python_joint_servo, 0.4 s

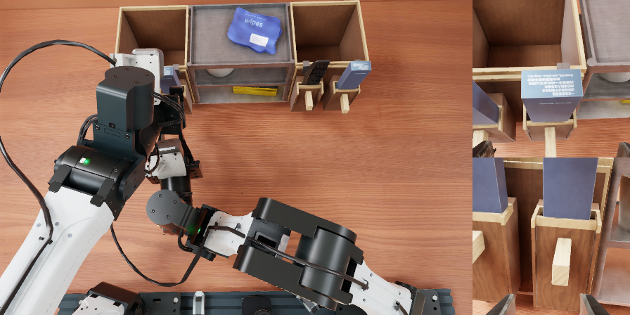R joints 68 133 67 62 60 2, 334 164 129, 99 12 -3, 12 -99 3, 33. L joints -19 71 56 -23 -11 -10, 366 163 246, 80 -6 -60, -5 -100 2, 59. Camera 65 27 783, 32 1 -95, -1 -100 -2
right.servo_j([1.181, 2.322, 1.167, 1.088, 1.049, 0.033])
right.gripper.move(0.033)
left.servo_j([-0.325, 1.245, 0.975, -0.393, -0.188, -0.182])
left.gripper.move(0.059)

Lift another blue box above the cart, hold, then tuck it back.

right.servo_j([1.182, 2.323, 1.180, 1.090, 1.059, 0.033])
right.gripper.move(0.034)
left.servo_j([-0.359, 1.287, 0.985, -0.359, -0.273, -0.227])
left.gripper.move(0.060)
